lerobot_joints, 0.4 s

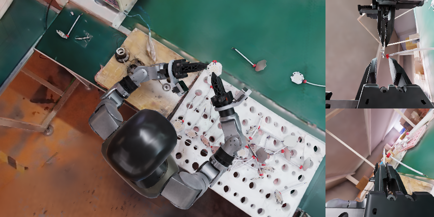R joints -33 -16 -4 -4 86 51 16, 326 -1 231, 46 85 25, 60 -9 -79, 2. L joints -24 26 -4 -1 82 -31 30, 326 42 227, 53 -69 48, 59 -10 -80, 25. Camera 41 -37 987, 13 11 -98, 66 -75 0
{"right_j1.pos": -32.9, "right_j2.pos": -16.5, "right_j3.pos": -4.4, "right_j4.pos": -3.6, "right_j5.pos": 86.0, "right_j6.pos": 51.4, "right_j7.pos": 15.9, "right_grip.pos": 2, "left_j1.pos": -23.8, "left_j2.pos": 26.3, "left_j3.pos": -4.3, "left_j4.pos": -1.4, "left_j5.pos": 81.6, "left_j6.pos": -31.1, "left_j7.pos": 29.6, "left_grip.pos": 30}

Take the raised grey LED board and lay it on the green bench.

{"right_j1.pos": -32.9, "right_j2.pos": -16.5, "right_j3.pos": -4.4, "right_j4.pos": -3.6, "right_j5.pos": 86.0, "right_j6.pos": 51.4, "right_j7.pos": 15.9, "right_grip.pos": 0, "left_j1.pos": -26.8, "left_j2.pos": 24.9, "left_j3.pos": -5.5, "left_j4.pos": -0.4, "left_j5.pos": 82.3, "left_j6.pos": -30.6, "left_j7.pos": 27.3, "left_grip.pos": 32}
